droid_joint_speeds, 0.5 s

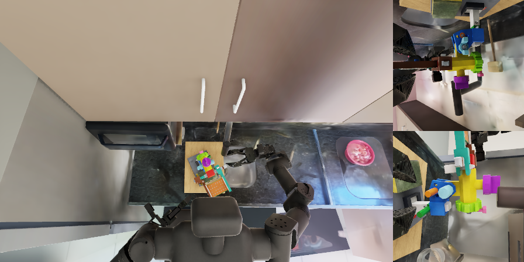R joints -36 -42 59 -58 -50 -31 81, 398 -126 143, -15 97 -18, 99 16 0, 40. L joints 67 45 -6 -134 91 3 -34, 183 78 209, 69 -73 2, -6 -4 100, 30. Camera 77 58 1347, 39 -1 -92, 0 -100 1

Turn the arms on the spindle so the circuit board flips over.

done
